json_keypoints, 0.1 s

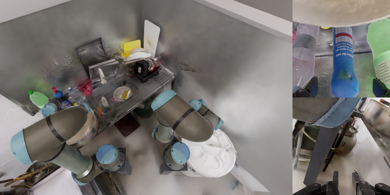R 238 -167 93, -23 80 -55, 79 48 37, 24. L 408 652 198, 66 39 -64, -50 87 0, 87. Camera -173 -19 1099, 54 0 -84, -1 -100 -1
{"right": {"points": [264.9, -263.6, 159.2, 220.1, -178.2, 84.3, 255.3, -156.7, 101.0]}, "left": {"points": [328.4, 605.6, 275.2, 381.3, 698.3, 198.6, 434.9, 605.7, 198.2]}}

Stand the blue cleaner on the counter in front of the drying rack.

{"right": {"points": [264.2, -263.3, 159.3, 219.0, -177.9, 84.8, 254.1, -156.5, 101.2]}, "left": {"points": [333.9, 608.1, 268.3, 386.3, 701.0, 191.5, 440.3, 608.0, 191.1]}}
